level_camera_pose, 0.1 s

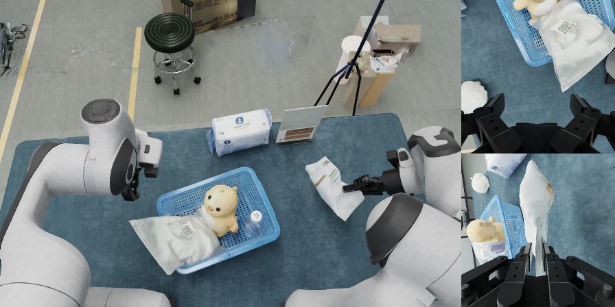R 383 963 376, -76 65 7, 65 76 -2, 15. L -238 837 350, -2 100 -1, -6 -1 -100, 85. Camera 1142, 1 89 46, 100 -1 0
R596741344424565507565576498015 L441709337498600499494499400085

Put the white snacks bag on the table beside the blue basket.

R606754343423558527562578509014
